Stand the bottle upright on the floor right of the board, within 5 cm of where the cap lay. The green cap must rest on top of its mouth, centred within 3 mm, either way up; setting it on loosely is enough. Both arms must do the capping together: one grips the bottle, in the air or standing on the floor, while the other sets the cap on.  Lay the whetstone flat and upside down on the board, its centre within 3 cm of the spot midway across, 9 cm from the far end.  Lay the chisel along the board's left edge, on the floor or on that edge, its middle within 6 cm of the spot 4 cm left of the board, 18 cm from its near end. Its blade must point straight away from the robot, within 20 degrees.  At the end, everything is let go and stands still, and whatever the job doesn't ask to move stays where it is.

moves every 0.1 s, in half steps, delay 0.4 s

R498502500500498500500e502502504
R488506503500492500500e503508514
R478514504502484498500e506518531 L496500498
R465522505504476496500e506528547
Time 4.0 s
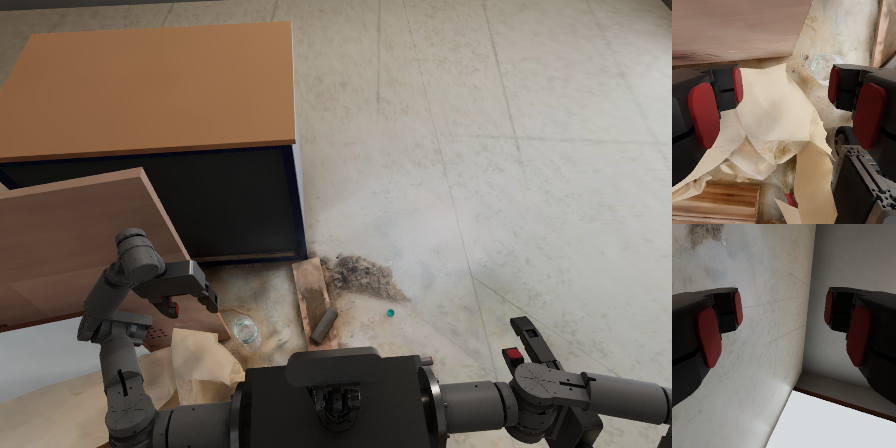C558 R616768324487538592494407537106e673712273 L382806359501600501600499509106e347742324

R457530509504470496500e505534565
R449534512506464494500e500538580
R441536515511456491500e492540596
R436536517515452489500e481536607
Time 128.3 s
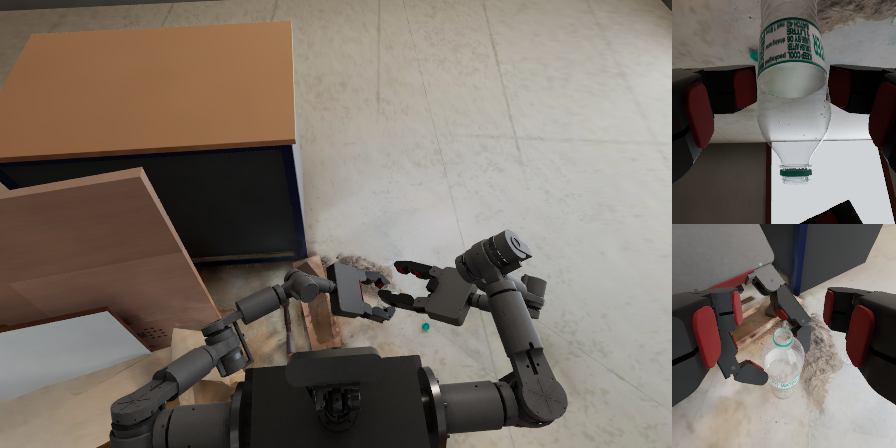C558 R544823391426550544551500586106e580719355 L545860388573567512490493599054e415770329

hold
hold
hold
hold
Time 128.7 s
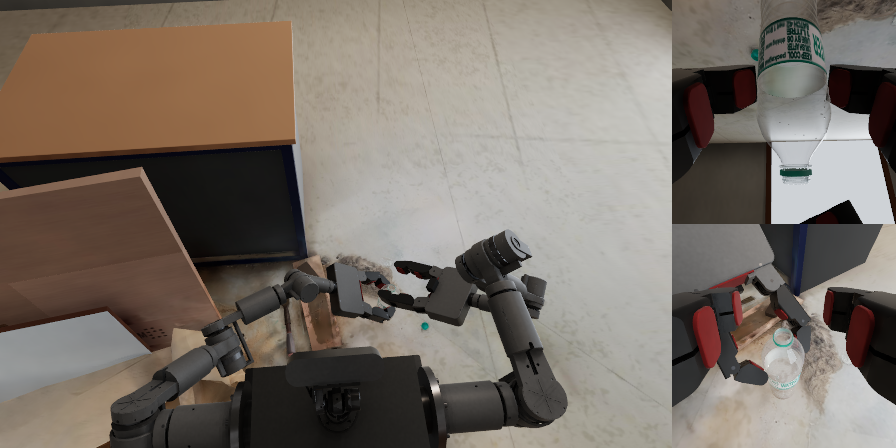C558 R544823391426550544551500586106e580719355 L545860388573567512490493599054e415770329

hold
R504510498500500504500e514518505
R517534491495502512500e545558512
R538562481493504517500e577600510
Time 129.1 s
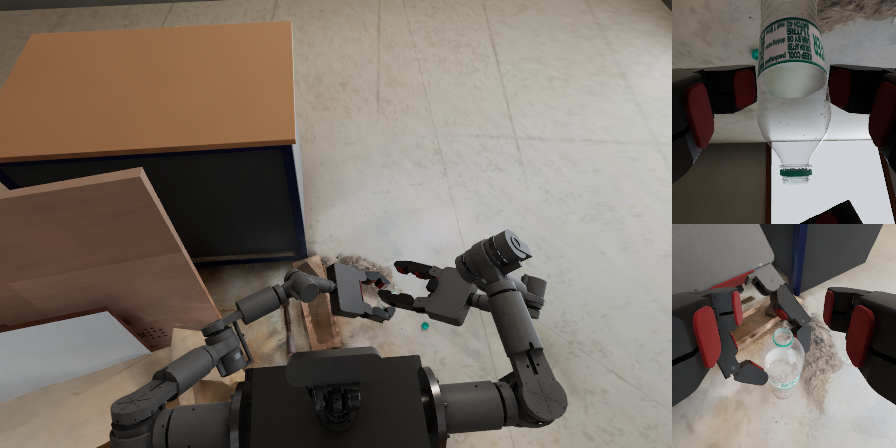C558 R544823391426550544551500586106e581721355 L545860388573567512490493599054e415770329

R559578471492506521500e600626498
R577582460494508520500e608632483
R576568456495508514500e591606471
R557544466497506508500e560566475
R526518482e525526488
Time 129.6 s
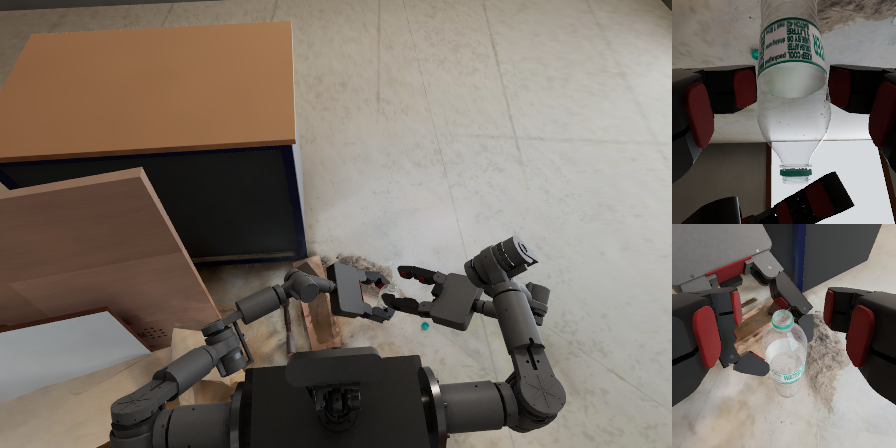C558 R549831389422544544552508585106e591733356 L545860388573567512490493599054e415770329

R504502496
hold
hold
hold
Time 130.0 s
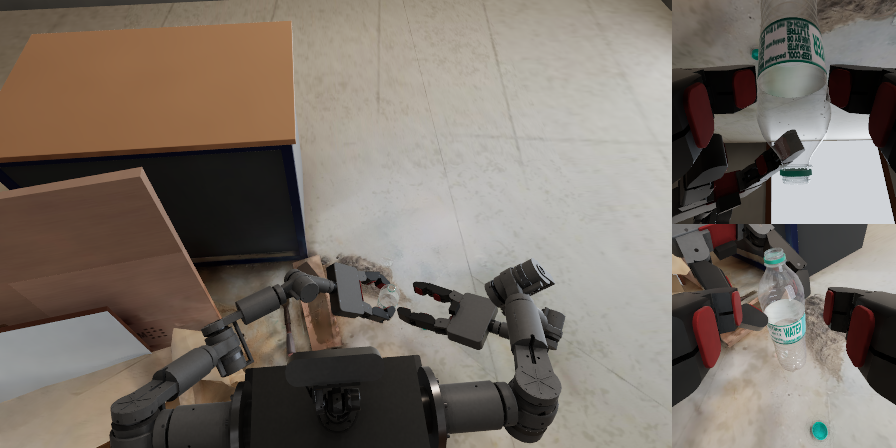C558 R562844381420539546555515582106e607753352 L545860388573567512490493599054e415770329

R506514500500500498500e502506498
R520554500500502494500e509530487
R539600495501506490500e520560470
R557632489503510486500e528582454
R570644483503512484500e533588440
R578644480503514482500e534586430
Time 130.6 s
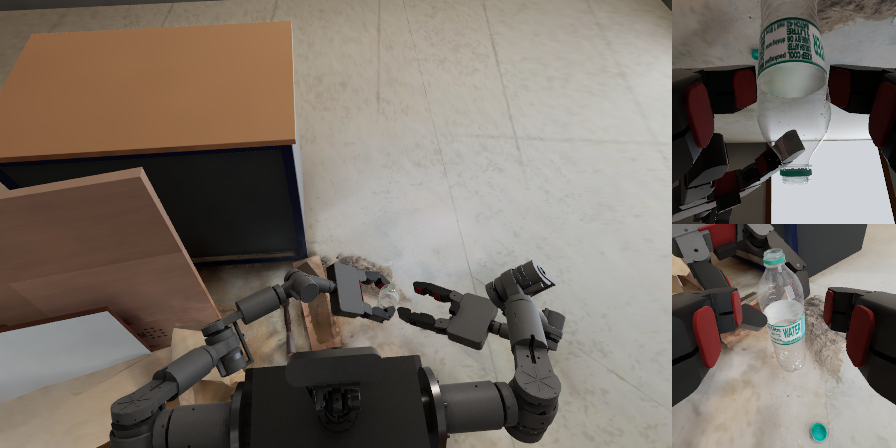C558 R563846382420539547555514582106e609755350 L545860388573567512490493599054e415770329

R576624478503516484500e531572432
R566594479501514488500e527554442
R543556485501508492500e517532461
R519522491e507514485
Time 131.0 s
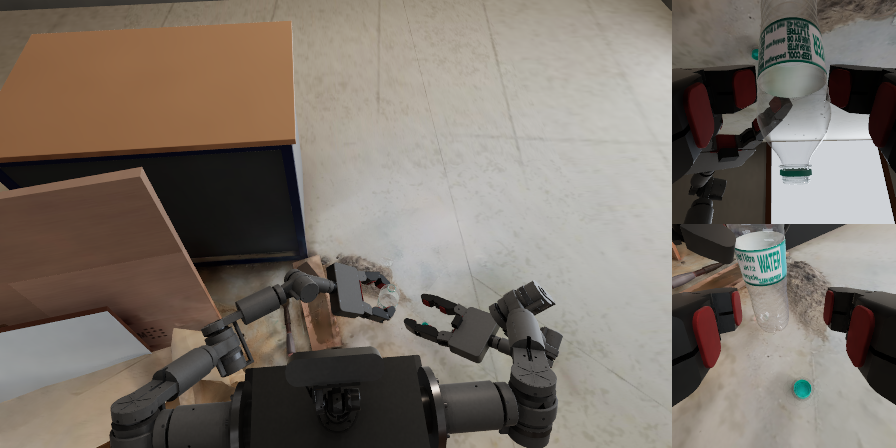C558 R575873379428545553562506579106e614770341 L545860388573567512490493599054e415770329

R504504500
hold
hold
hold
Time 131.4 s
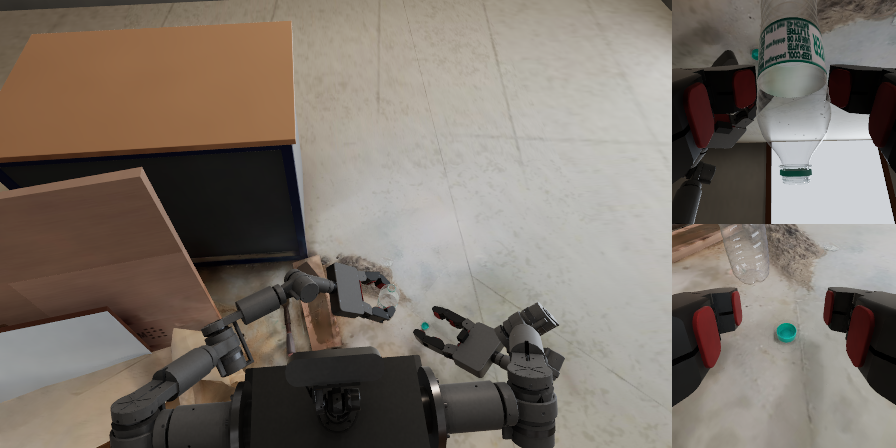C558 R586890375436550558568501573106e619781331 L545860388573567512490493599054e415770329

hold
R502506500e502504494
R504524500e507514483
R506542500e513524467
R506550498e515528459
R504542498e513524463
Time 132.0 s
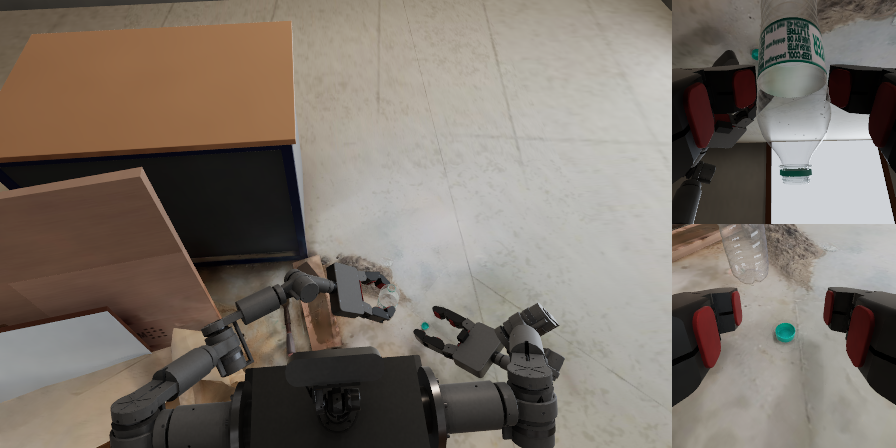C558 R586890376436550559568500574106e619782330 L545860388573567512490493599054e415770329

R502526498e508514475
R502510498e503506490
R500502500
hold
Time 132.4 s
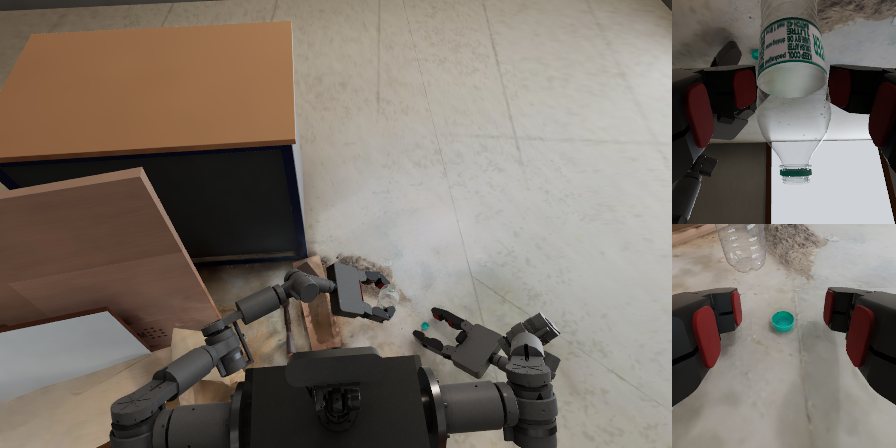C558 R586898376436550559568500574106e621785324 L545860388573567512490493599054e415770329

hold
hold
R500502500500500500495
R502502500500500500495
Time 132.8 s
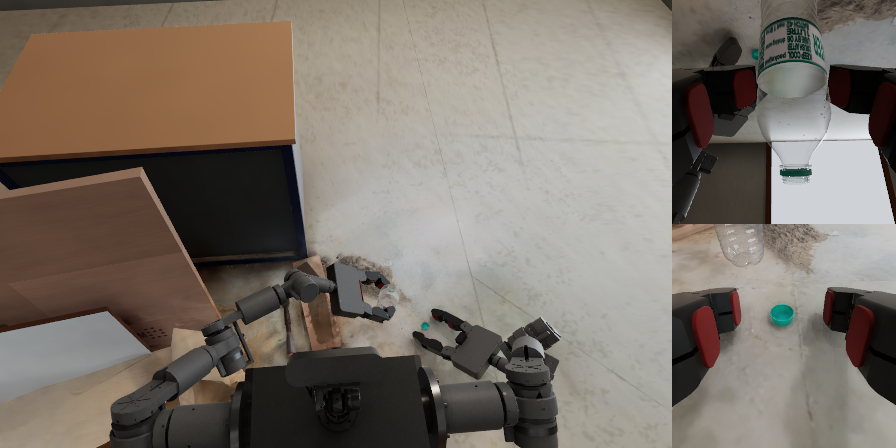C558 R587899376436549559568501573106e622787321 L545860388573567512490493599054e415770329

R502500500500500500495
R500500500500500500495
R500500498500500500495
R500500498500500500495
R500500500500500500495
R500500500500500500495
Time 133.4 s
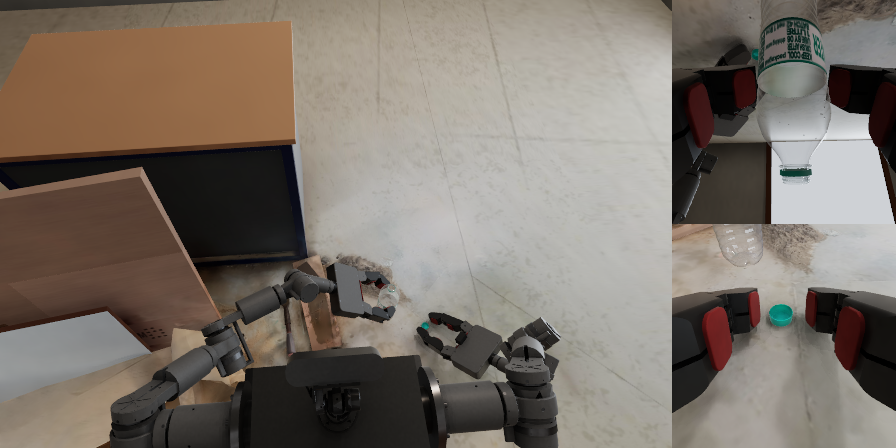C558 R587899377436549559568500573079e622787321 L545860388573567512490493599054e415770329

R500500500500500500495
R500500500500500500495
R500500500500500500495
R500500500500500500495
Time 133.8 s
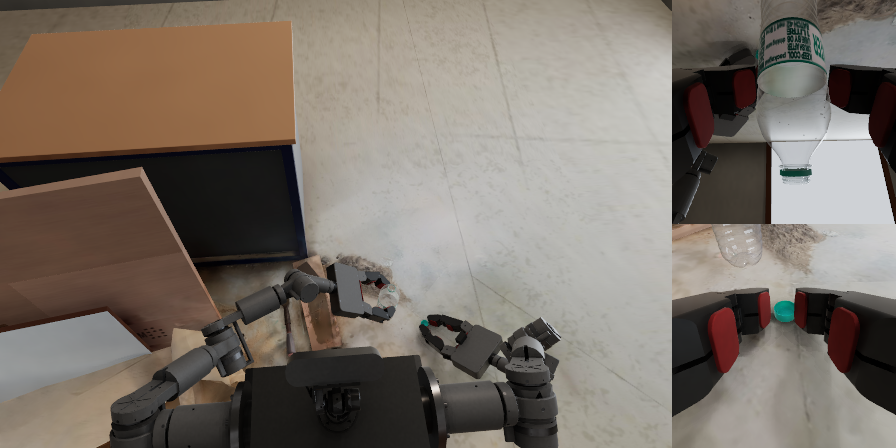C558 R587899377436549559568500573053e622787321 L545860388573567512490493599054e415770329

R500500500500500500495
R500500500500500500495
R500500500500500500496
R500500500500500500495
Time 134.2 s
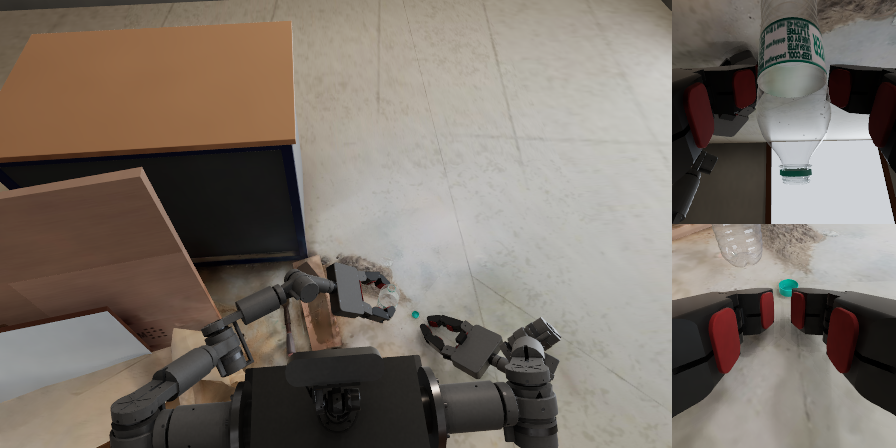C558 R587899377436549559568500573034e622787321 L545860388573567512490493599054e415770329

R500500500500500500496
R500500500500500500495
hold
hold
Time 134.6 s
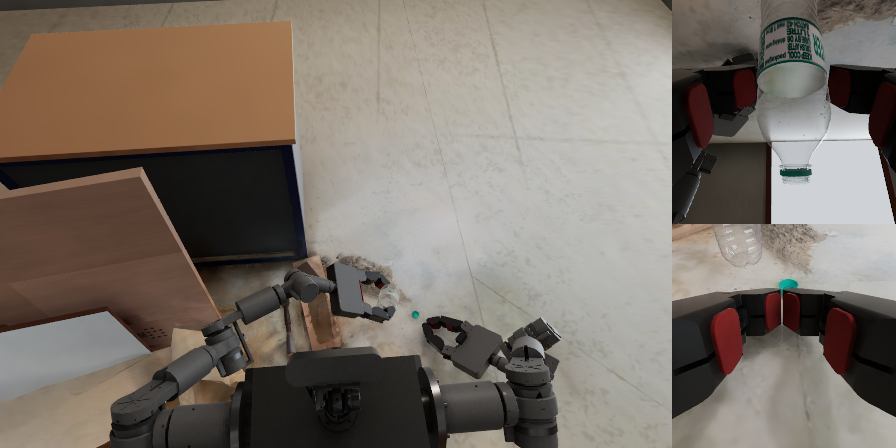C558 R587899377436549559568500573005e622787321 L545860388573567512490493599054e415770329

hold
hold
hold
hold
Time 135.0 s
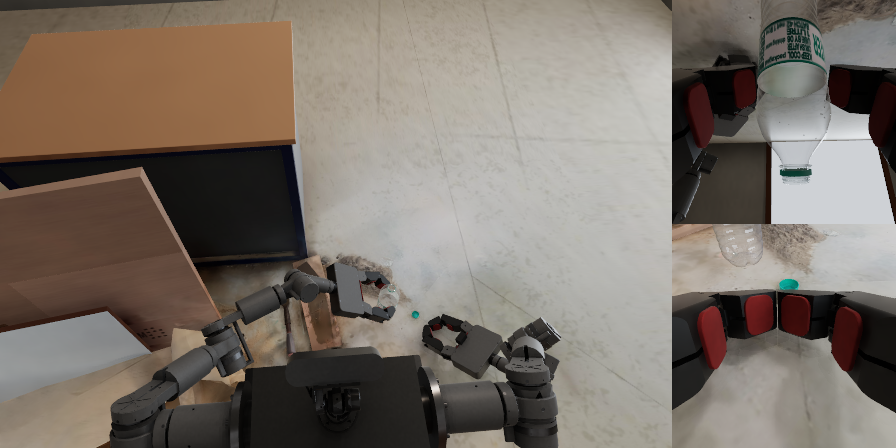C558 R587899377436549559568500573002e622787321 L545860388573567512490493599054e415770329

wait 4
R500488500
R500476500
R500480502
R493484511500500500540
R489486515500500500540
R484484521500500500540
R487488517500500500540
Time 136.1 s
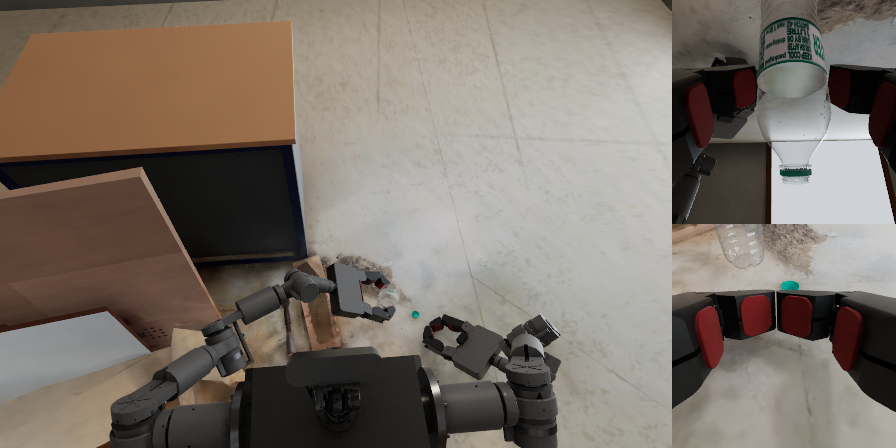C558 R587897376436550559568501573001e621786324 L545860388573567512490493599054e415770329

R487494517500500500540
R489500515500500500530
R489502513500498500515
R491502513
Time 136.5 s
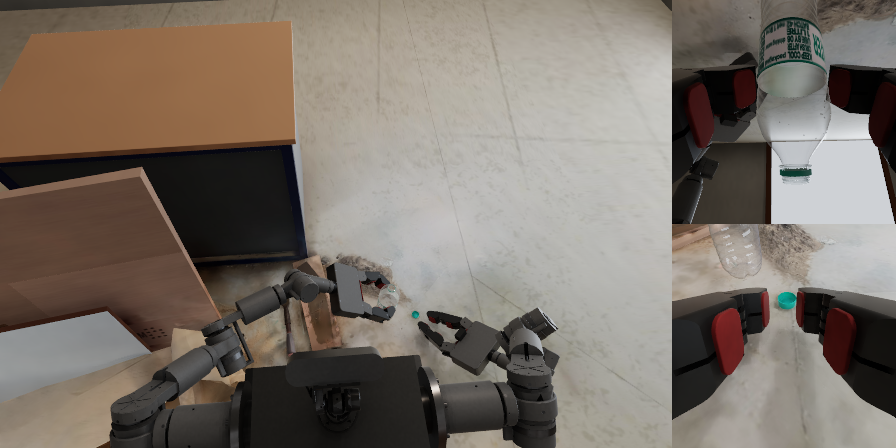C558 R585894379437550559569501573066e619783328 L545860388573567512490493599054e415770329

R493500511
R493500509
R493502509
R493502509
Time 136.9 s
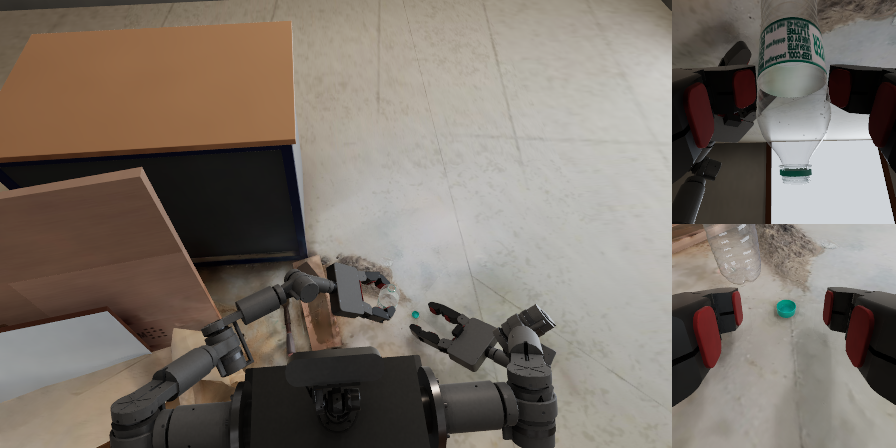C558 R583894382436550559568500573106e618782330 L545860388573567512490493599054e415770329

R495500508
R496500506
R496500506
R496502506
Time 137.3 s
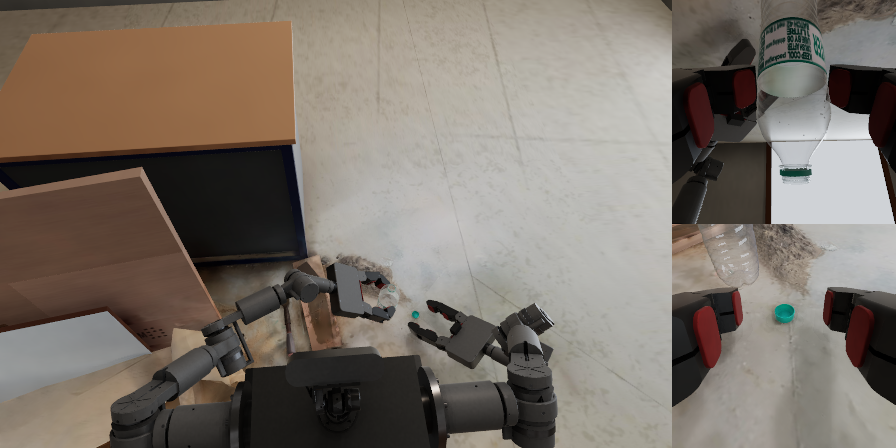C558 R582894384436550559568500573106e617782330 L545860388573567512490493599054e415770329

R496500506
R496500506
R498500506
R498502504
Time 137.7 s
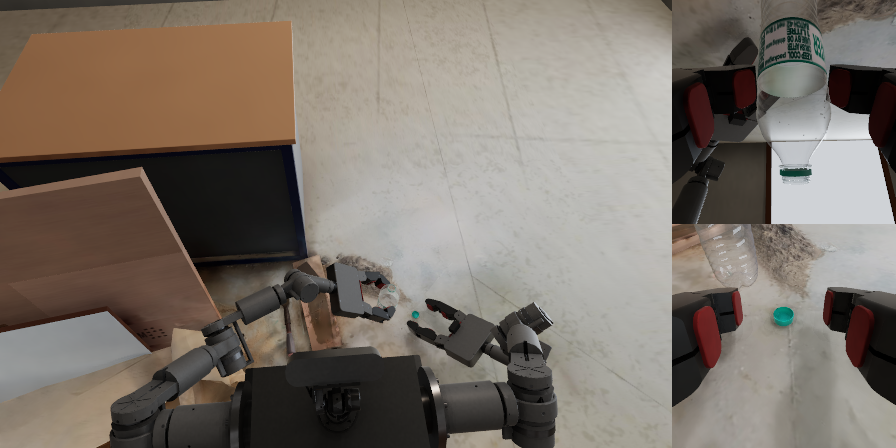C558 R581894385436550559568500573106e616781331 L545860388573567512490493599054e415770329

R498502502
R498500504
R496500506
R496500506
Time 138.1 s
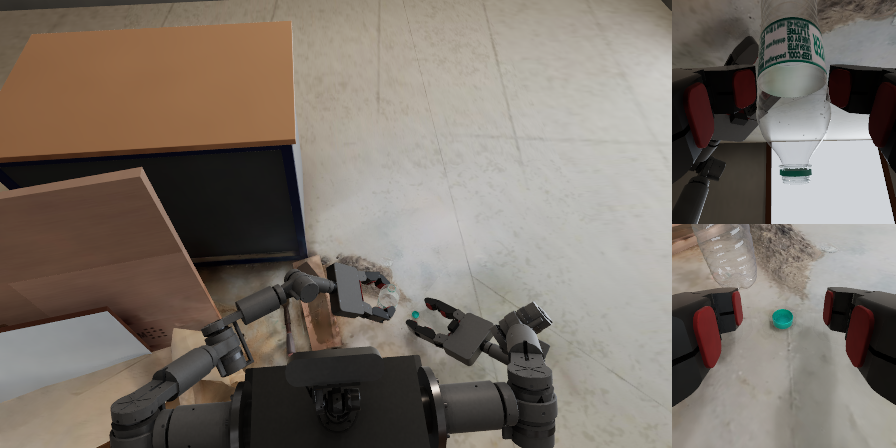C558 R580895386436550559568500573106e616781331 L545860388573567512490493599054e415770329

R498500504
R498500504
R496500504
R498500504
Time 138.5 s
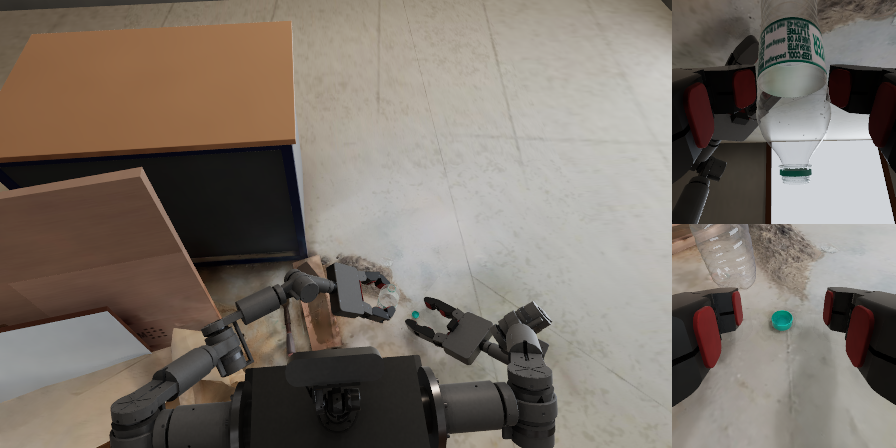C558 R579895387436550559568500573106e616781331 L545860388573567512490493599054e415770329

hold
hold
hold
hold
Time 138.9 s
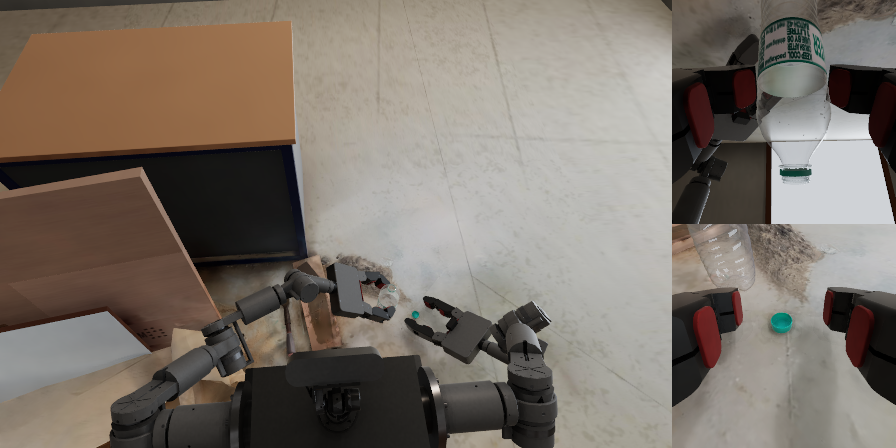C558 R579895388436550559568501573106e615781332 L545860388573567512490493599054e415770329

R498512498e501508492
R496534498e506522472
R496538496e509526469
R498518498e503512484
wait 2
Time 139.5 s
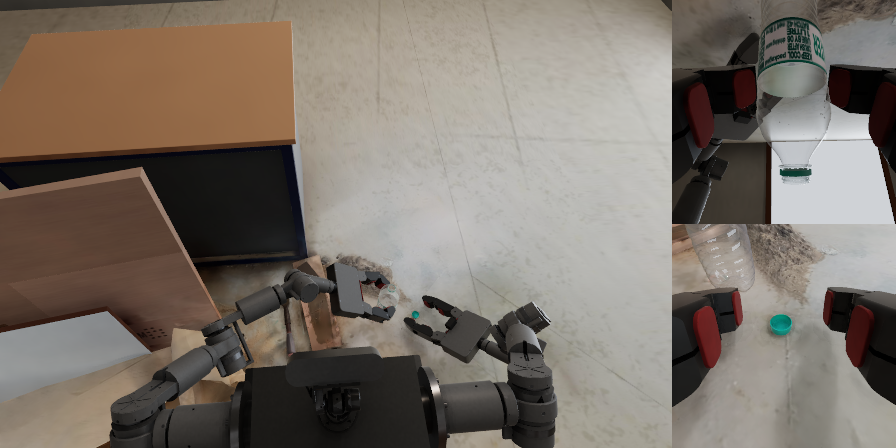C558 R578896389436549559568500574106e615782331 L545860388573567512490493599054e415770329

hold
hold
hold
hold
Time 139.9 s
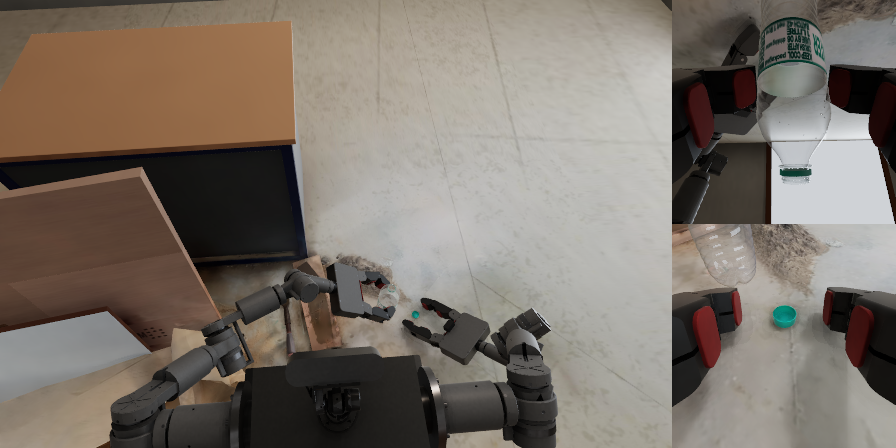C558 R577899388435549558567501574106e616785327 L545860388573567512490493599054e415770329

R502502498e498500500
R504502498e500500500
R504502500e500500500
Re500500500
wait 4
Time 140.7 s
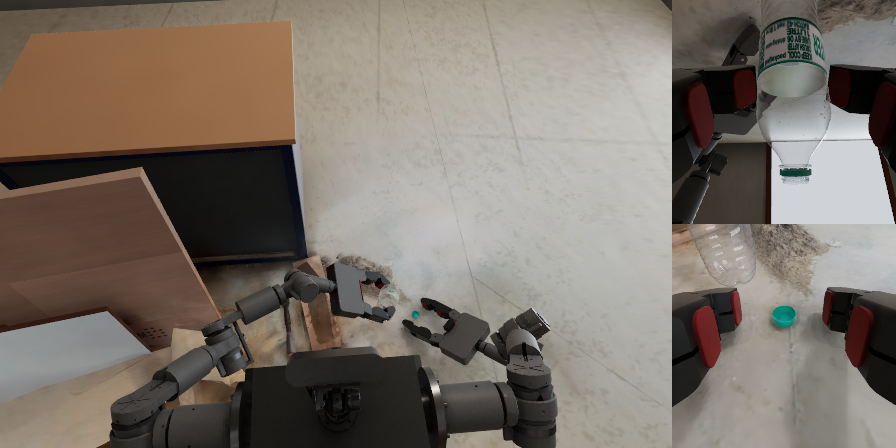C558 R577899388435549558567501574106e616785327 L545860388573567512490493599054e415770329

R502500500500502500495
R502500500500502500495
R502502500500500498489
R500502500500500500489
R498500500500500500489
R500500500500500500489
R498500500500498500489
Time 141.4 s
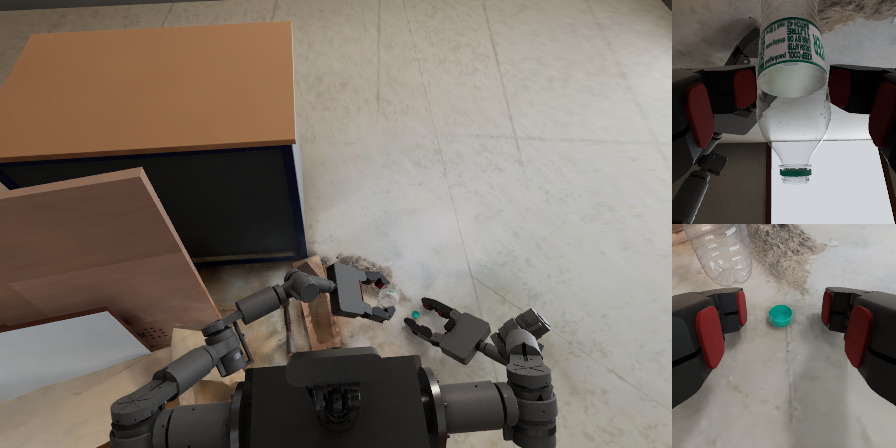C558 R578899389436549559568501573080e616785327 L545860388573567512490493599054e415770329

R502502498500500500489
R500500498500500500489
R500500500500500500489
R500500500500500500492
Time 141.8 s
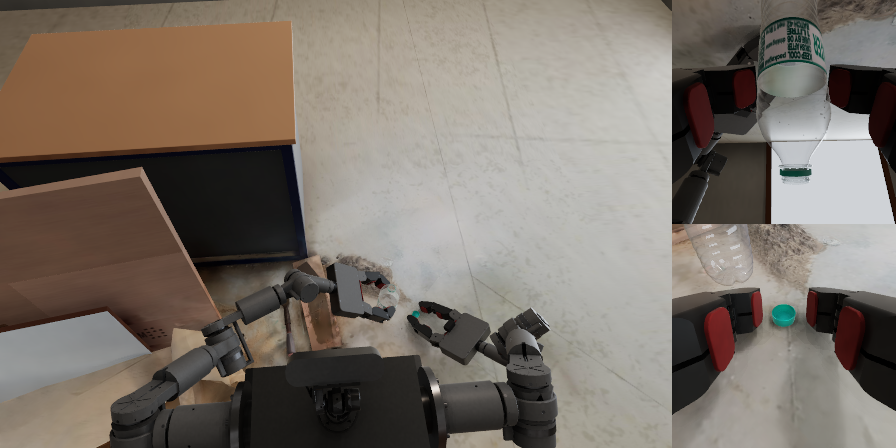C558 R578900389436549559568501573051e616785327 L545860388573567512490493599054e415770329

R500500500500500500489
R500500500500500500494
R500500500500500500496
hold
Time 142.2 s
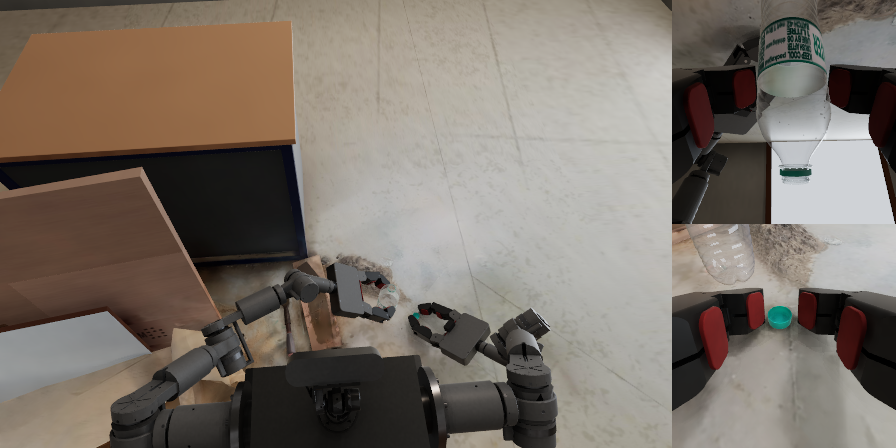C558 R578900388436550559568501573027e616785327 L545860388573567512490493599054e415770329

hold
R500500500500500500505
hold
hold
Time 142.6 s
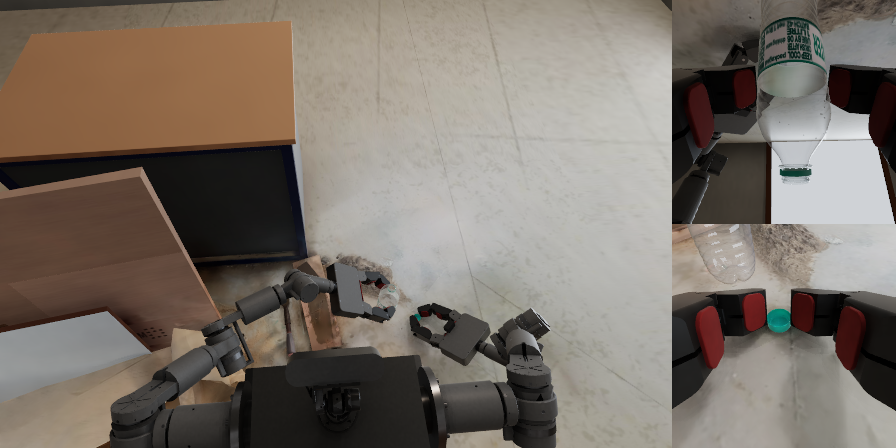C558 R578900388436550559568501573007e616785327 L545860388573567512490493599054e415770329

hold
R500496500500500500508
R500492500
R500494500
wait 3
